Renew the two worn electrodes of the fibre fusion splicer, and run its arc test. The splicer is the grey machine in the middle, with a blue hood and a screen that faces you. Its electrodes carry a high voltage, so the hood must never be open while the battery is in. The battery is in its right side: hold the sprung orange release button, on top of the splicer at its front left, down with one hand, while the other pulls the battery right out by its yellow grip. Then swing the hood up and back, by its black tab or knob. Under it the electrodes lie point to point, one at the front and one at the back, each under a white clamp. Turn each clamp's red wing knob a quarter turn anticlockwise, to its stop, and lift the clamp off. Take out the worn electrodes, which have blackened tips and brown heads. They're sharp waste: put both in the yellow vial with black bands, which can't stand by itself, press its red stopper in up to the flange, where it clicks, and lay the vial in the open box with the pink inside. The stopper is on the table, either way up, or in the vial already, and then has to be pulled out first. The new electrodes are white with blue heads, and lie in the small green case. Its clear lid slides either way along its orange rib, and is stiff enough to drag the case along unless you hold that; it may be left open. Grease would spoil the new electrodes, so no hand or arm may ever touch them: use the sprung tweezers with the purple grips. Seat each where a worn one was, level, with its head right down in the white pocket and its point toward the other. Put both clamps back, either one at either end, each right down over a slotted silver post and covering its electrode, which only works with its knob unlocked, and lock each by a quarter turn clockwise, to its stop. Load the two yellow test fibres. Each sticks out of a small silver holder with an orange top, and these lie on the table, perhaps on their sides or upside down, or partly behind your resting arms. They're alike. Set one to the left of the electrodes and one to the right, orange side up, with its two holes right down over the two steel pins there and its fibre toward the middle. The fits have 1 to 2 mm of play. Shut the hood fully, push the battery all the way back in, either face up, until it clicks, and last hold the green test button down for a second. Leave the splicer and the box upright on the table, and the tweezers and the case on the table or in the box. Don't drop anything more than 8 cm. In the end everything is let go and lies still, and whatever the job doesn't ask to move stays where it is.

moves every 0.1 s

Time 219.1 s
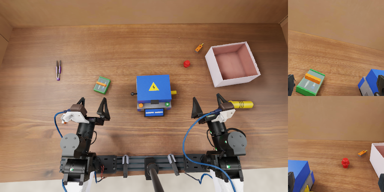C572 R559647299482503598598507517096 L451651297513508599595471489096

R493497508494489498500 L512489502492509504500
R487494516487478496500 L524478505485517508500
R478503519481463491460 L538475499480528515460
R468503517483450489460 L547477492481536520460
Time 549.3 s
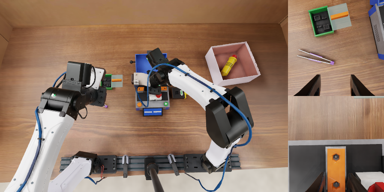C572 R499681318456590500502500600027 L456650302509592539598500478035

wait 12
R499493502502500500500
R497487505503500502500
R496482507504500502500
R495476509506500503500
R495473509506500503500
R495470509506500503500
R494461509506500504500
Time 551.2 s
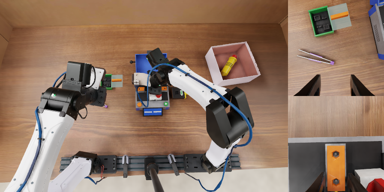C572 R500681318458591501502500600027 L456650302509592539598500478035

R493453509506499505500
R510447510506499507500
R528443511507499509500
R548458511506497511500 L515488517501498500500
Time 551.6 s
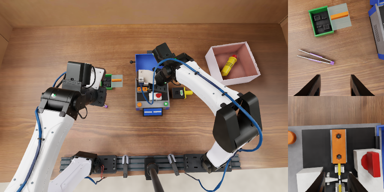C572 R508672318458591501504501600027 L457650303509592539597500477035

R558476509506496512500 L531476534502496500500
R563496501503493511500 L546480553503493500525
R563504496502491511500 L550492560503488500525
R561502497503490512529 L551504563503486500512
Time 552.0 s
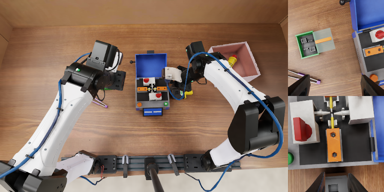C572 R533674319452588499506504600034 L474646318509591540598500478059

R560500499505490512529 L551507565504484500500
R559503501506490512514 L551505567505484499500
R560509502505490512500 L552504568506484499500
R548516502505490510500 L553506568506485500500
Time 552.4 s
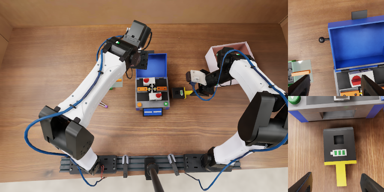C572 R556678315445584496504508600056 L494649340505590544599500489059

R536516508507490509500 L552509565505485500500
R514510512509492507500 L542518554504487501500
R498508513509494505500 L531525543504489500500
R493501513508496504500 L514519525503491501500
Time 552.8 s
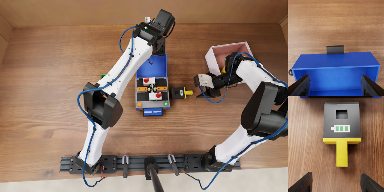C572 R563684316443582496498504600056 L509656356501588547600500498059

R493499507504498504500 L503509512502494501500
R494498504502499505500 L498500505502496501500
R494498504502499505500 L498497504502497501500
R494498505502499504500 L498498504502497501500
